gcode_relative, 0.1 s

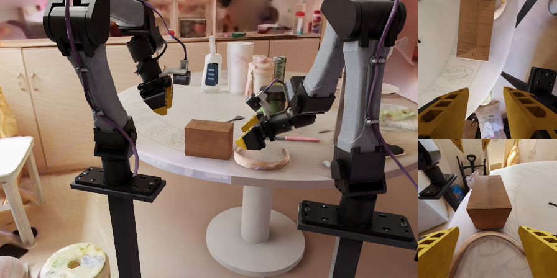R 244 10 68, -4 91 -41, 100 4 -2, 93. L 198 216 142, 7 -35 -93, -98 -19 -1, 50. Camera -597 -137 430, 88 26 -41, 28 -96 0

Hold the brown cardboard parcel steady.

T1 G91 G1 X1.1 Y5.5 Z-0.9 A0.3 B-0.3 C0.1 S93.0
T2 G91 G1 X-0.5 Y-2.3 Z-8.9 A0.3 B0.2 C0.2 S49.3
